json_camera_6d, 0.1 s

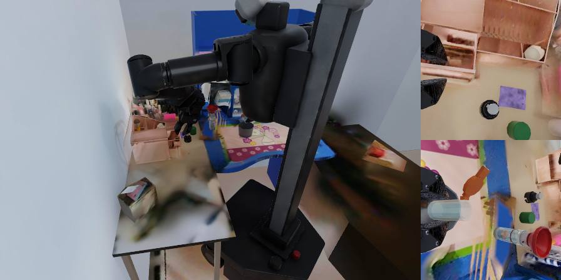R 211 -120 1360, -69 62 38, -6 -57 82, 30. L -154 -33 1202, -38 59 71, 90 6 43, 23. Camera 795, 0 -81 -58
{"right": {"position": [0.211, -0.120, 1.360], "rotation": [-0.725, -0.540, -0.428, -0.059, -0.571, 0.819], "gripper": 0.030}, "left": {"position": [-0.154, -0.033, 1.202], "rotation": [-0.209, -0.804, 0.557, 0.900, 0.065, 0.431], "gripper": 0.023}}

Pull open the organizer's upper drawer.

{"right": {"position": [0.210, -0.121, 1.359], "rotation": [-0.722, -0.533, -0.441, -0.064, -0.583, 0.810], "gripper": 0.000}, "left": {"position": [-0.150, -0.034, 1.201], "rotation": [-0.208, -0.804, 0.557, 0.900, 0.065, 0.431], "gripper": 0.011}}
